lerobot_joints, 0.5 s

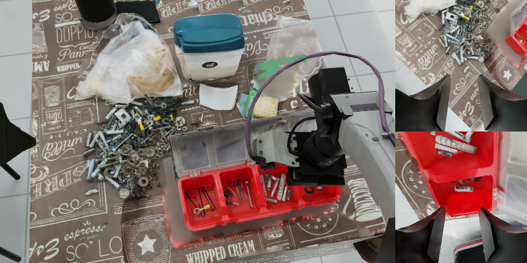R joints 6 97 71 -61 -8 -87, 311 -211 85, 4 15 -99, 100 4 5, 47. L joints 36 91 86 -72 54 57, 313 308 230, 58 -57 -58, -56 -80 23, 38. Camera -1 -1 868, 45 3 -89, 1 -100 -2
{"right_j1.pos": 5.9, "right_j2.pos": 97.3, "right_j3.pos": 71.3, "right_j4.pos": -60.8, "right_j5.pos": -8.0, "right_j6.pos": -86.8, "right_grip.pos": 54, "left_j1.pos": 35.8, "left_j2.pos": 90.7, "left_j3.pos": 86.1, "left_j4.pos": -71.9, "left_j5.pos": 53.7, "left_j6.pos": 57.1, "left_grip.pos": 43}

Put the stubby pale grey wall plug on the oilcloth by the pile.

{"right_j1.pos": 5.9, "right_j2.pos": 97.3, "right_j3.pos": 71.3, "right_j4.pos": -60.8, "right_j5.pos": -8.0, "right_j6.pos": -86.8, "right_grip.pos": 55, "left_j1.pos": 36.0, "left_j2.pos": 90.9, "left_j3.pos": 88.2, "left_j4.pos": -73.9, "left_j5.pos": 53.6, "left_j6.pos": 57.8, "left_grip.pos": 44}
